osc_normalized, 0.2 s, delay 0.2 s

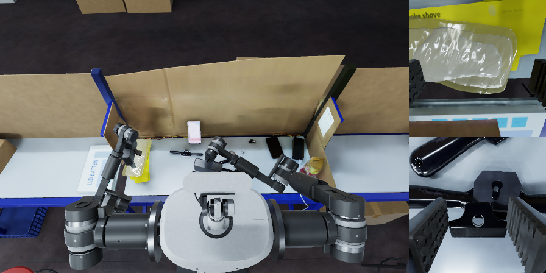R 412 23 49, 14 7 -99, -22 -97 -10, 44. L 474 426 114, -2 1 -100, -100 1 2, 80. Camera -171 21 1281, 56 1 -83, -1 -100 -2

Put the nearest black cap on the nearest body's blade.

[0.002, -0.024, -0.020, 0.000, 0.000, 0.000, 0.03, 0.000, 0.000, 0.000, 0.000, 0.000, 0.000, -1.00]
